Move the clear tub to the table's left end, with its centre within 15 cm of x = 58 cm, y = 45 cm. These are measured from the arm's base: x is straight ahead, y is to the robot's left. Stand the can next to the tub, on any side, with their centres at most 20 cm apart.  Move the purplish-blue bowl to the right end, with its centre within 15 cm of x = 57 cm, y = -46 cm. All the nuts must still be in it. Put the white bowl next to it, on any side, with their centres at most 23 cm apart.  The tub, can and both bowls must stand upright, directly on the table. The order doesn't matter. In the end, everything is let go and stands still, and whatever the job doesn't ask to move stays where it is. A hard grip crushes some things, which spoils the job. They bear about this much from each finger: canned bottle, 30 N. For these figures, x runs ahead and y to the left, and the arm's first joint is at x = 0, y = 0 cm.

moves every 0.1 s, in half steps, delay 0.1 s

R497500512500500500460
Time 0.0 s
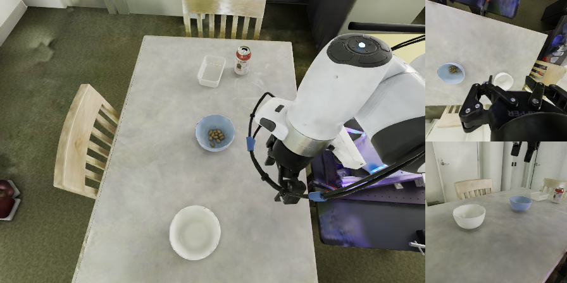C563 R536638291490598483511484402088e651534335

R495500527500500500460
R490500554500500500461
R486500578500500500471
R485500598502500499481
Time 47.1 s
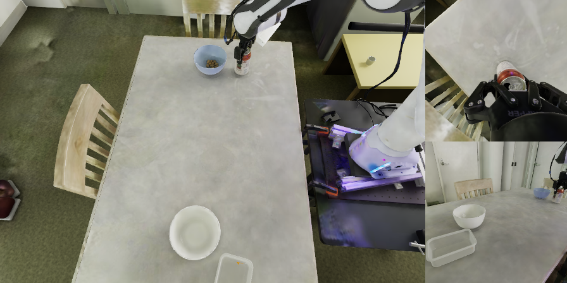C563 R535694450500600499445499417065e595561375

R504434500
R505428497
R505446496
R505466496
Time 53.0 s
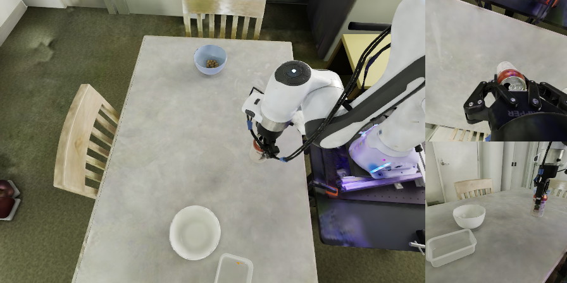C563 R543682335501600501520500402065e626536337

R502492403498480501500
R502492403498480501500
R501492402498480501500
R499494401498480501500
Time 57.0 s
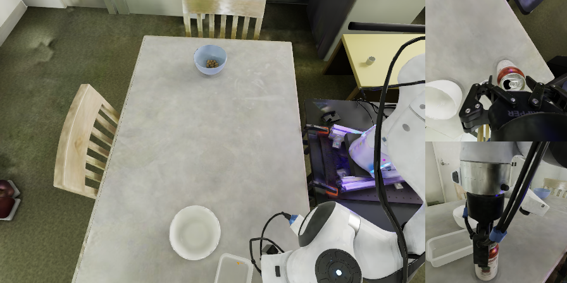C563 R549694245500600500569500428089e603549312

R495504498
hold
hold
R504496503
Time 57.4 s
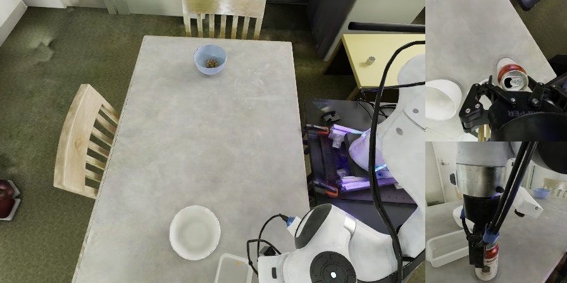C563 R548695244500600500568500427089e602551311

R504496503
R504496503
R502496504
R502496504
R502496504
R502496504
R501496502
R501496502
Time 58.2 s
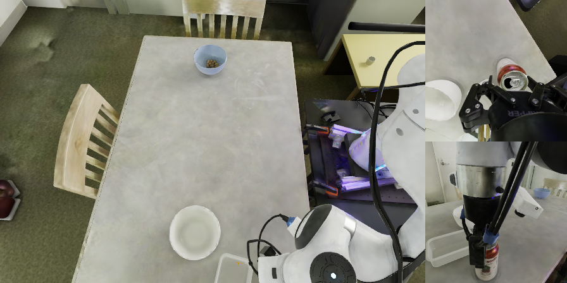C563 R548695244500600500568500427089e602551311

R501496502
R501496502
hold
hold
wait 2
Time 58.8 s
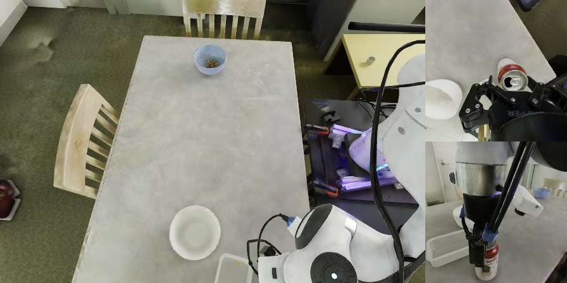C563 R548694244500600500568500427089e602550311

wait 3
R503490501
R503478501
R503452501
R503430501
R500418500
R495416503
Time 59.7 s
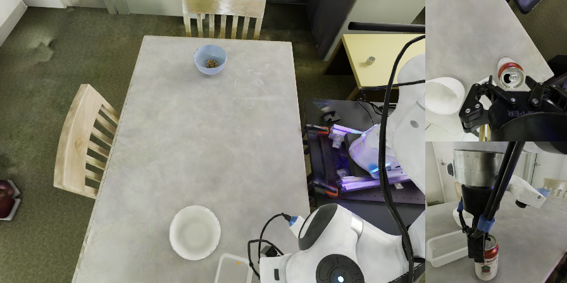C563 R547689244499600501568502427089e605548313

R470434506497502499500
R446454508498504496500
R424476508499512498500
R409490504501518497500
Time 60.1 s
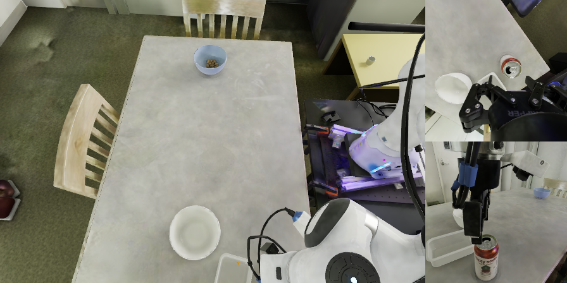C563 R544678245498600502566503425089e610545316

R401502501501526497500
R398512496504532498500
R395518493504534498460
R392522492504536500460
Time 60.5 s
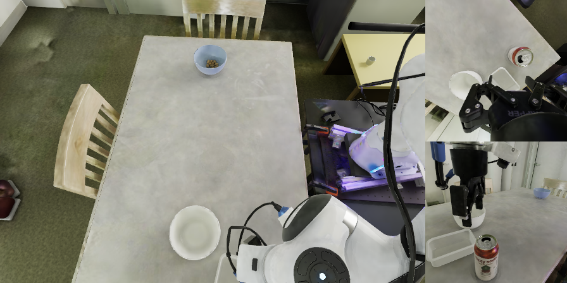C563 R532675248498600504556505417087e606547315

R392524492507536501462
R392526492507536501471
R391528490507536501481
R391530490508536503490
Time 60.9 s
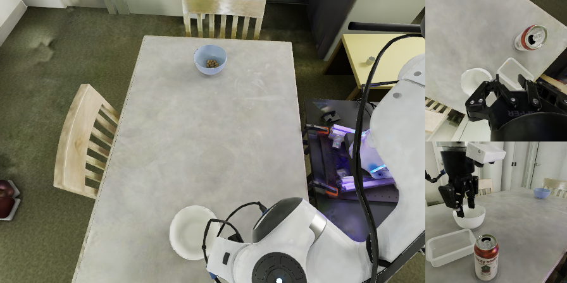C563 R518676250498600508539508408052e599552313

R390534493508536503500
R393538494508536503500
R418536491505526502500
R425540492504520500500
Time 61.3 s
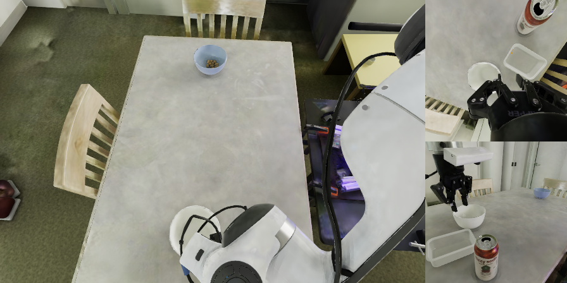C563 R505677251498599512522512403046e592559309

R432542493504514500500
R435540494504512500500
R446536495503510501500
R457540494503506501500
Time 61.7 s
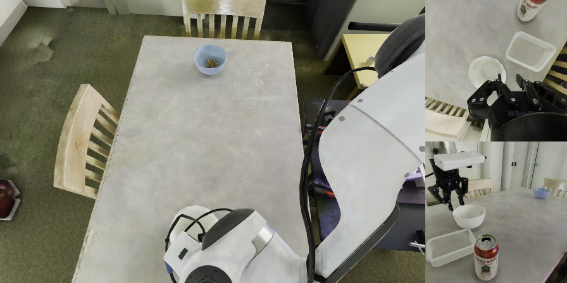C563 R497680252498599514514514402046e587565307

R466542494
R473542495
R476542496
R476540496
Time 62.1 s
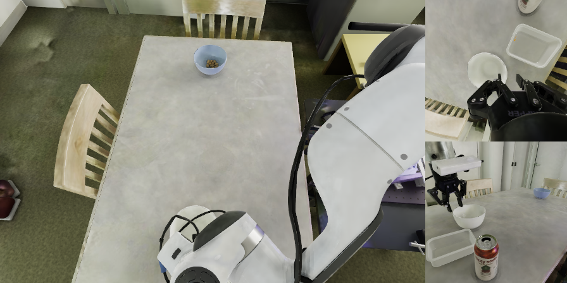C563 R494683252498599514512514402046e585568306

R477540498500502500500
R477538498
R479536497
R481530493
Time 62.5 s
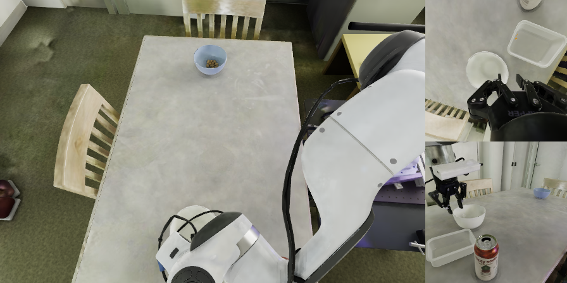C563 R492685252499599515511515402046e584570305

R483526493
R483524493
R486522494
R486522494
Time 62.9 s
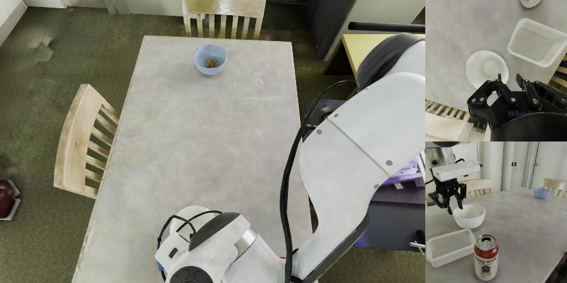C563 R492686252499599515511515402046e583572305

R488522494
R491516495
R493510495
R496502495
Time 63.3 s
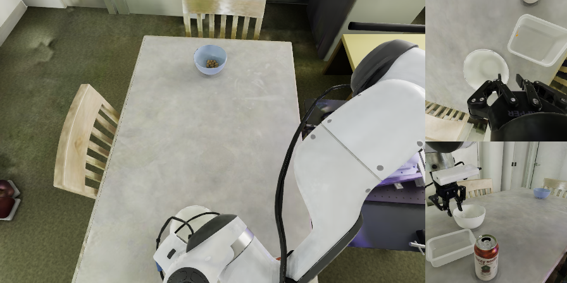C563 R490689252499599515510515402046e582574304

R498496496
R499496498
R503496501
R504498503
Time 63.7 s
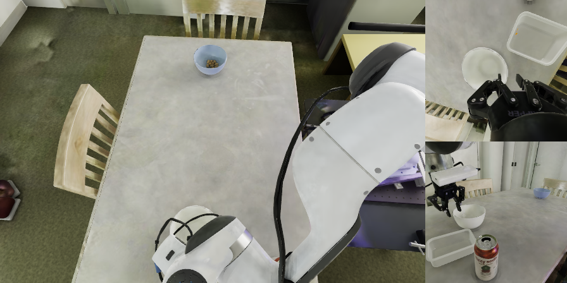C563 R490689251498599515511515402046e582575304

R504498503
R505498502
R505498502
R505498502
R505498502
R505508502
R505516502
R506530504
R504542505
R503546505
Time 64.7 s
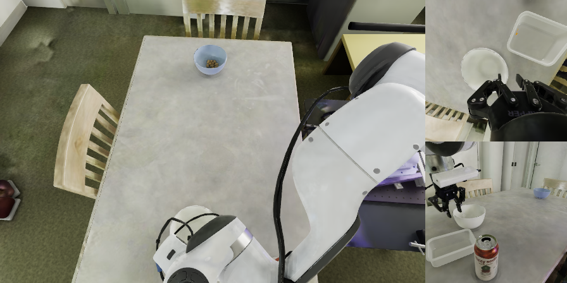C563 R490691252498599514511515402046e581575304

R500546504
R499540503
R496532502
R497522499500500500460
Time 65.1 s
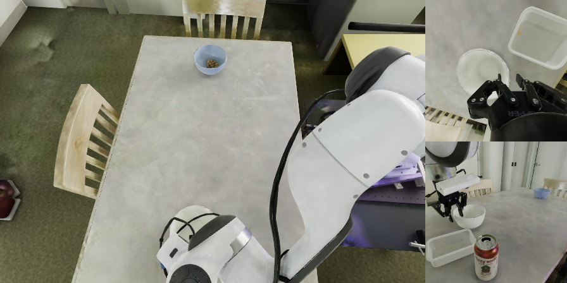C563 R491696253499599514511514402046e580577303

R497514499502500499460
R496510497500500500460
R496508497500500500467
R496506497500500500477
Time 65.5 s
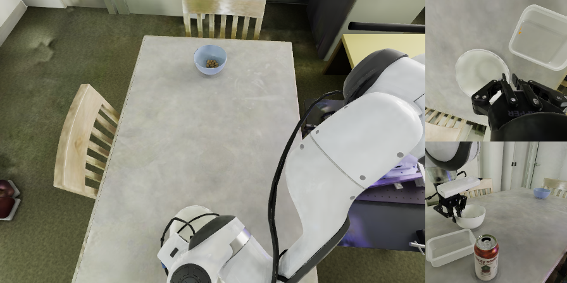C563 R491698253499599514511514402019e580577303

R496508497500500500486
R496508497500500500494
R496508497500500500494
R496508497500500500494
R496508497
R498508496
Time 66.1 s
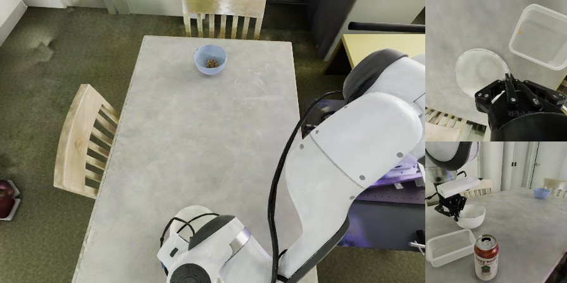C563 R490698253499599514511514402006e580577303

R499506498
R501506497
R502498499
R504490498
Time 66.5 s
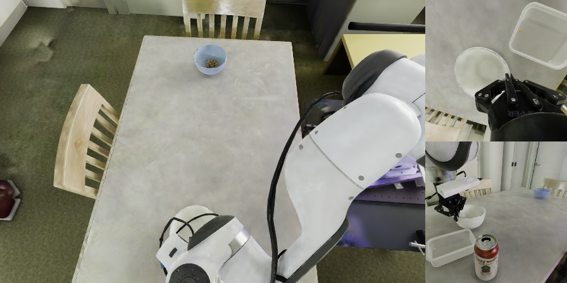C563 R490698253498599514511514402006e580578303

R504472498
R504454498
R504436498
R506420499
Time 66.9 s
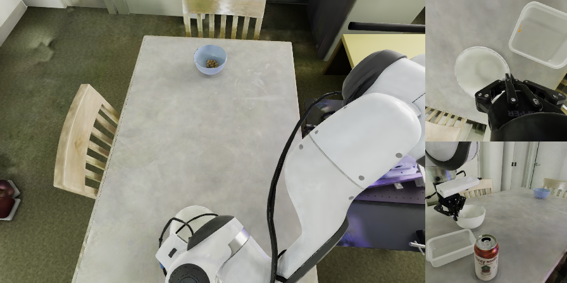C563 R489697252498599514511514402006e580578303

R508422503
R510428506
R511440510
R512450512
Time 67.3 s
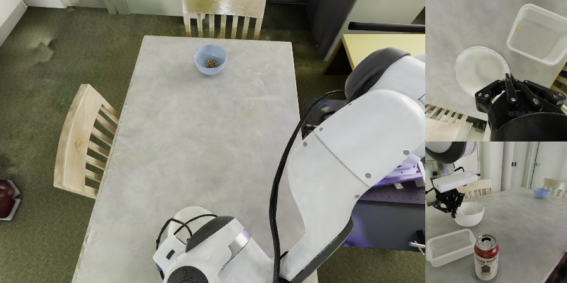C563 R489693251497599513511514402006e581577303

R514454511
R514456511
R511458510
R510468506
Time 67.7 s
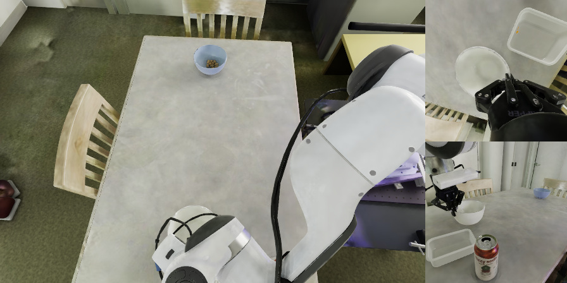C563 R489690252498599514511514402006e581575303

R510484506
R507498505
R504508505
R502510504
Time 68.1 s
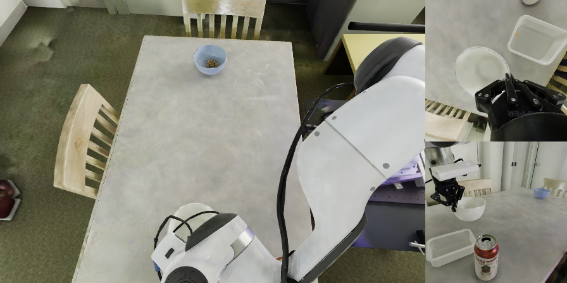C563 R490686252499599515511515402006e583573304

R498506501
R495504498
R491500495
R493500495
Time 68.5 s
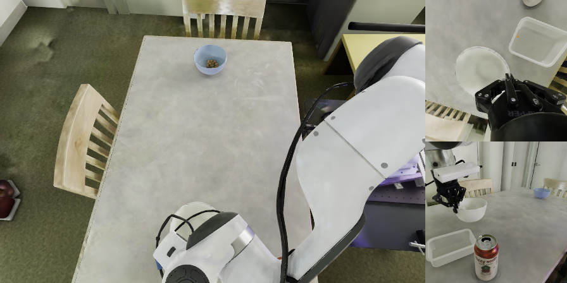C563 R491687253500599515511515402006e583572304

R493500495
R494500496
R495502498
R497502499
